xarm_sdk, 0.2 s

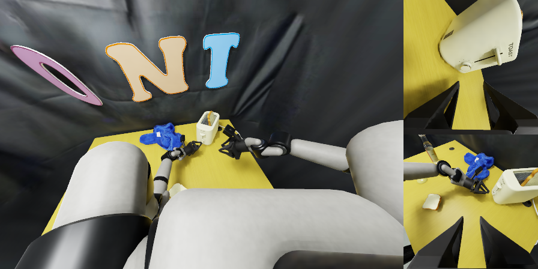R 405 -39 241, 36 68 -64, 89 -46 1, 32. L 568 80 67, 65 -72 -24, -16 -44 88, 48. Base. Camera 62 61 688, 70 0 -72, 1 -100 0
right.set_servo_cartesian([405.2, -39.4, 240.8, 179.2, -50.1, 63.1])
right.set_gripper_position(306)
left.set_servo_cartesian([568.1, 79.5, 67.0, 105.0, -23.8, 36.1])
left.set_gripper_position(451)
base.move(0.0, 0.0, 0.0)

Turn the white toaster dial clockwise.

right.set_servo_cartesian([405.3, -39.5, 241.0, 179.3, -50.1, 63.0])
right.set_gripper_position(316)
left.set_servo_cartesian([576.0, 77.1, 55.0, 105.5, -23.4, 36.1])
left.set_gripper_position(456)
